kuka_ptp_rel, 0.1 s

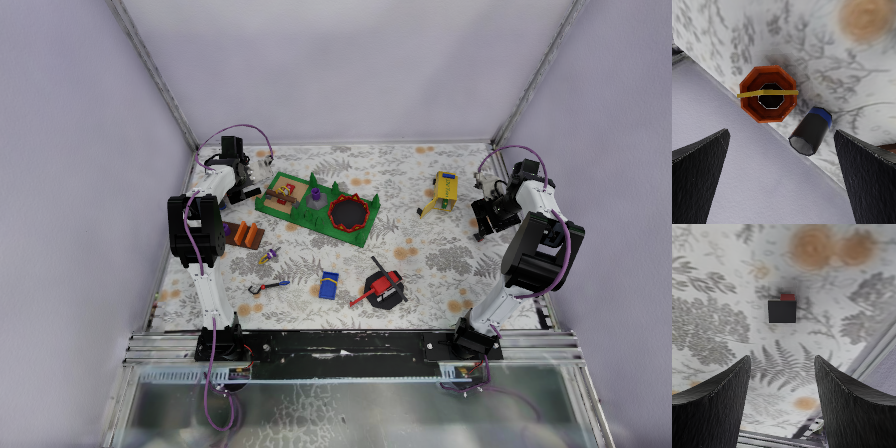R joints -23 104 76 -52 -10 -41, 323 -434 84, 24 9 -97, 34 -94 -1, 56. L joints 1 120 91 -30 -9 69, 503 381 88, 51 18 -84, -76 -37 -54, 88. Camera -170 14 965, 51 2 -86, 0 -100 -2

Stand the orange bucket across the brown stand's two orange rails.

R: GRIP(55.0)
L: PTP_REL {A1 0.00, A2 0.00, A3 -0.01, A4 -0.02, A5 -0.07, A6 0.00}
L: GRIP(89.2)
